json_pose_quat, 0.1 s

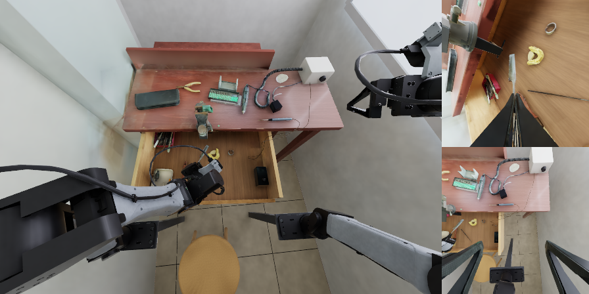R 268 -360 318, 48 -3 -88, -2 -100 2, 98. L 242 73 -22, 74 0 -67, -57 -52 -63, 4. Camera 70 5 574, 39 -5 -92, -5 -100 3
{"right": {"position": [0.268, -0.360, 0.318], "rotation": [0.012, 0.968, -0.005, 0.249], "gripper": 0.098}, "left": {"position": [0.242, 0.073, -0.022], "rotation": [0.196, -0.797, 0.448, -0.354], "gripper": 0.004}}

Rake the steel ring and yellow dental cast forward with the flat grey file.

{"right": {"rotation": [0.012, 0.968, -0.005, 0.250]}, "left": {"position": [0.231, 0.104, -0.012], "rotation": [0.145, -0.824, 0.404, -0.370], "gripper": 0.000}}
